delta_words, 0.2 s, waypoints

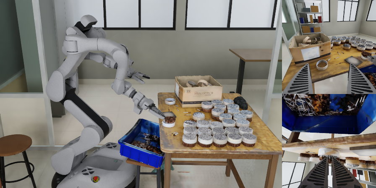R 146 800 1744, 77 46 -44, 45 9 89, 9. L 40 660 2115, 88 38 -30, -33 1 -95, 119. Camera 843, 0 34 94, 100 0 0

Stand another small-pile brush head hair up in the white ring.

R left 9 up 12 away 6 tipleft 3 close 1
